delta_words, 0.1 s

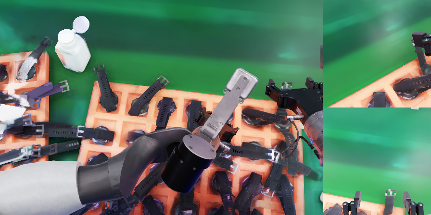R 267 616 286, -3 59 80, 100 -2 5, 71. L 139 723 248, 38 73 56, 83 0 -56, 19. Camera 769, 0 93 36, 100 0 0

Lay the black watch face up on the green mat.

R right 0 tipaway 0 L left 1 up 13 near 1 tipaway 6 ccw 2 tipright 4 close 19
